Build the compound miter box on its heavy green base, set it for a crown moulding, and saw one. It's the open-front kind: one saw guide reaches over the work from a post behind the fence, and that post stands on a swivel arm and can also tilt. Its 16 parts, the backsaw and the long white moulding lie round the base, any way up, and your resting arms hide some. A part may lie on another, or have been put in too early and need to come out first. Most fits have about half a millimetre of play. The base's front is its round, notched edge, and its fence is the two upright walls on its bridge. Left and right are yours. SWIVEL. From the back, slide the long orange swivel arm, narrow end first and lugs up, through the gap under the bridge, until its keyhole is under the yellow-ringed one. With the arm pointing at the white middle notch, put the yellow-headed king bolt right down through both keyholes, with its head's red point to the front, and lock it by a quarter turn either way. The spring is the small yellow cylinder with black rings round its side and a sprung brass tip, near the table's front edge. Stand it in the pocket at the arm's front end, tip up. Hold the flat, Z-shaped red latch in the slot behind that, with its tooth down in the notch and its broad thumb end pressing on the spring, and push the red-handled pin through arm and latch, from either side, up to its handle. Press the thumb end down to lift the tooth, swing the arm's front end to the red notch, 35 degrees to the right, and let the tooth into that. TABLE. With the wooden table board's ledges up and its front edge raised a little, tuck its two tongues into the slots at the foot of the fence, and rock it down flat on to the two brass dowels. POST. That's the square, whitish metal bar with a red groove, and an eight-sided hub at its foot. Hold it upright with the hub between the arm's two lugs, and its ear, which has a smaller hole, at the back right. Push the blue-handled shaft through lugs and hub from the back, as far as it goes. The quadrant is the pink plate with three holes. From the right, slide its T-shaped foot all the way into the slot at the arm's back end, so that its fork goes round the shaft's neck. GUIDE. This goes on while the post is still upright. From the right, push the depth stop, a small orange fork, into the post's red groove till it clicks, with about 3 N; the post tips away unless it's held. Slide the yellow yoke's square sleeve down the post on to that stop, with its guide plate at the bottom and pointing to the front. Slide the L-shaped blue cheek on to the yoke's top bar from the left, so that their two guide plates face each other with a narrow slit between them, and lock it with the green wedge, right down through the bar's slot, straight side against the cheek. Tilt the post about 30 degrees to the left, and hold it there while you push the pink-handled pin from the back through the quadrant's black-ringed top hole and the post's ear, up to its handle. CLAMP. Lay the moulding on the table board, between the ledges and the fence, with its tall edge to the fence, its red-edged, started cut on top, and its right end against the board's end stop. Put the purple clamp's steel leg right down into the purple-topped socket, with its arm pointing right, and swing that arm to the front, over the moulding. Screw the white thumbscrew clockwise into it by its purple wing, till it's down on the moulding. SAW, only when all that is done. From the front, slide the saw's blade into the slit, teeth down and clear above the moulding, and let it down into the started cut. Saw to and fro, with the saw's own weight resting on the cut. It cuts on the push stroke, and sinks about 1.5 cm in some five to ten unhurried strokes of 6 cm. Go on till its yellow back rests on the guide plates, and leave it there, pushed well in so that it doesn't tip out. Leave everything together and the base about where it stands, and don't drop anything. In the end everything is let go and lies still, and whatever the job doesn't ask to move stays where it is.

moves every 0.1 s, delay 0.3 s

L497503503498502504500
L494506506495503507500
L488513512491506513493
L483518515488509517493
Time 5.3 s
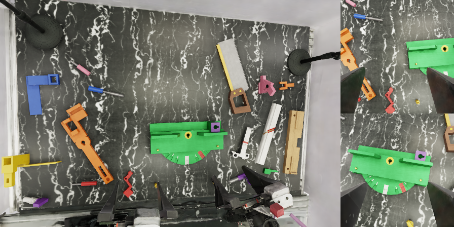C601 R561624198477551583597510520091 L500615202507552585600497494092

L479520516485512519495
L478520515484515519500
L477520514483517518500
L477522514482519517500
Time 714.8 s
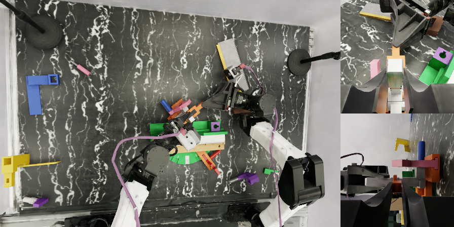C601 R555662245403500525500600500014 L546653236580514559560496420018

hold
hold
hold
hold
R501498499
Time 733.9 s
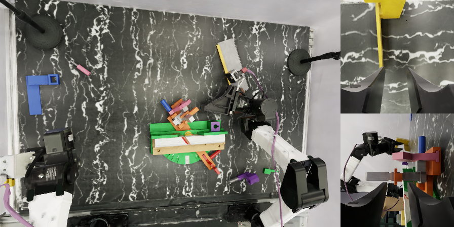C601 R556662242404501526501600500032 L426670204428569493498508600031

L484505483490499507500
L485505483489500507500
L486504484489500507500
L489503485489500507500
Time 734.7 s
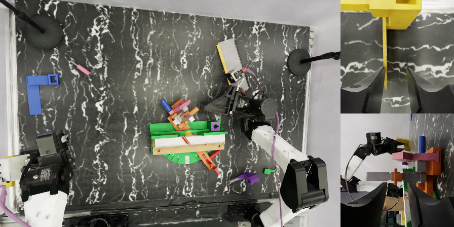C601 R556662242404501526501600500032 L421672202426567490494508600031

L494501485489500505500
L495500485490500505500
L497500487491500503500
L499501489494500501500
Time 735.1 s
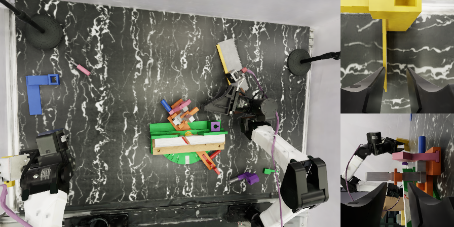C601 R556662242404501526501600500032 L420672202425565489494509599031

L499498494497500501500
L500497498
L500497501
L500497502
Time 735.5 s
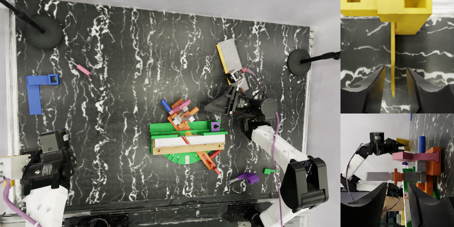C601 R556662242404501526501600500032 L419673198423562484494517598031

L500498503
L500498503
L500498503
L500498503
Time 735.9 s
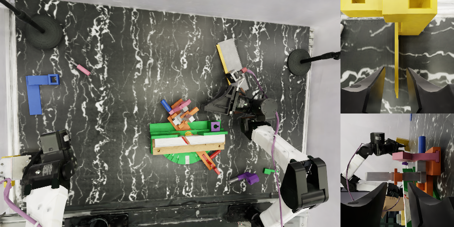C601 R556662242404501526501600500032 L419673197423562484494518598031

L500498503
L500498503
L500498503
L492500502
L485502500
L480507499
L480511497
L487511500
L490511502
L491510503
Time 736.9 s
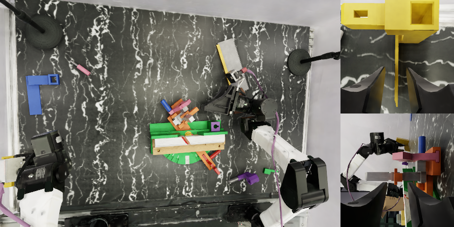C601 R556662242404501526501600500032 L414673196423562483492517598031

L491511501
L494510500
L494510500
L495511500
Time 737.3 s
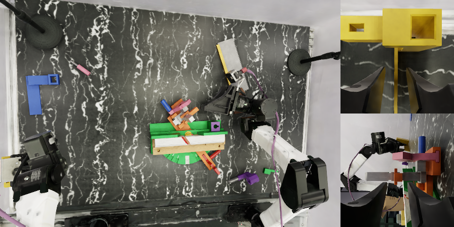C601 R556662242404501526501600500032 L411675196423561484493516598031

L493513499
L494513499
L496512499
L498511500
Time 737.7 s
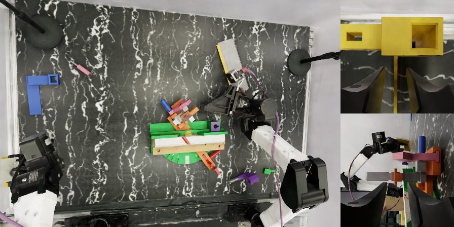C601 R556662242404501526501600500032 L409676196422561484493516598031

L500511500
L501510500
L501510499
L501510499
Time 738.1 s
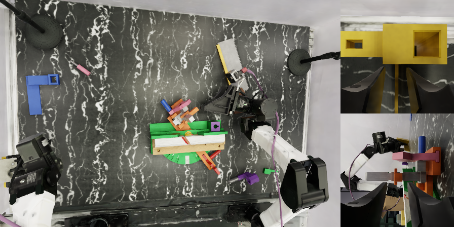C601 R556662242404501526501600500032 L408676196422561485493516599031

L501510499
L501508499
L501505500
L501502501
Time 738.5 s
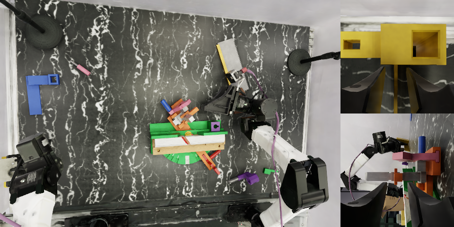C601 R556662242404501526501600500032 L408678196422561484493517598031

hold
hold
L501500500501500499469
L501500500500500499469
